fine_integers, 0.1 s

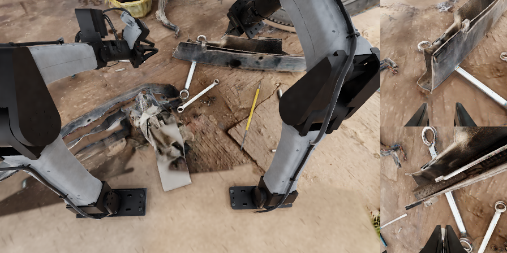R 524 -152 211, 43 33 -84, -52 -67 -53, 5. L 503 111 163, 50 -76 -41, -86 -50 -13, 24. Camera 55 1 598, 33 -3 -94, -3 -100 2
52414,-15192,21084,-24660,9076,-4127,485,50315,11135,16326,19585,-12425,13675,2395

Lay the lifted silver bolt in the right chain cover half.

53630,-16015,20825,-23751,10892,-4022,0,49643,13953,14889,19834,-13321,12048,2368
